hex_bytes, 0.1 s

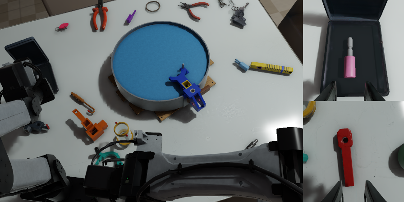R -53 667 155, 0 93 36, 100 2 -5, 25. L -394 683 418, -29 69 67, 92 0 39, 30. Camera 737, -6 88 47, 100 7 0

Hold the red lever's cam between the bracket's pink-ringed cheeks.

7DF7F481181B82C7EEBBF80380B7FC7F4800804B38
